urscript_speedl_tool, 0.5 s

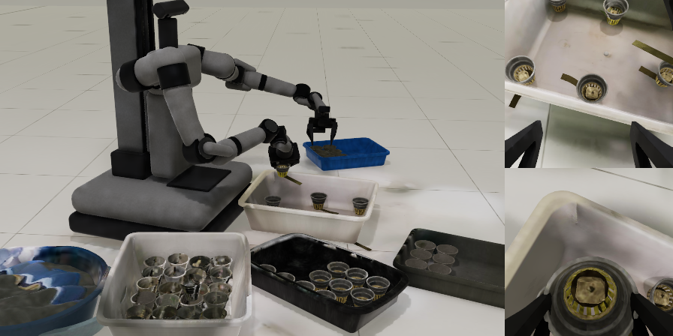R 109 712 1982, -2 77 64, 99 -9 13, 54. L 262 663 2095, -5 67 -74, -100 -3 5, 66. Camera 893, 0 34 94, 100 0 0

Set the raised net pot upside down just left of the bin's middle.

speedl(in_tool([-0.106, -0.004, -0.183, -0.40, 0.94, 0.21]), a=5) # right
rq_move(217) # right
speedl(in_tool([0.139, 0.089, 0.192, -0.31, 0.99, 0.12]), a=5) # left
rq_move(63) # left
